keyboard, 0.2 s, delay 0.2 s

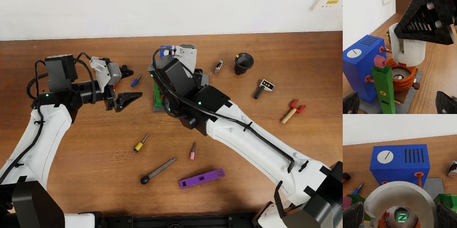R 25 532 344, -1 57 82, 100 7 -4, 64. L -103 548 312, 88 29 37, 39 0 -92, 76. Camera 787, 1 93 37, 100 -1 0

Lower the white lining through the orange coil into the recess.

R> a1 f8 w3 l1 x41
